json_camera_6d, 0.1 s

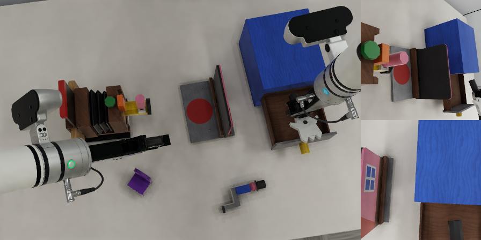R 224 -18 819, -5 23 97, 96 -26 12, 18. L -42 38 743, 75 -11 65, 62 -21 -75, 29. Camera 921, 0 -26 -97
{"right": {"position": [0.224, -0.018, 0.819], "rotation": [-0.281, -0.937, 0.208, 0.958, -0.262, 0.116], "gripper": 0.018}, "left": {"position": [-0.042, 0.038, 0.743], "rotation": [-0.222, -0.971, 0.094, 0.622, -0.215, -0.753], "gripper": 0.029}}

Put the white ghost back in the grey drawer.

{"right": {"position": [0.234, -0.024, 0.826], "rotation": [-0.248, -0.938, 0.242, 0.968, -0.233, 0.088], "gripper": 0.001}, "left": {"position": [-0.042, 0.038, 0.744], "rotation": [-0.221, -0.971, 0.093, 0.621, -0.214, -0.754], "gripper": 0.029}}
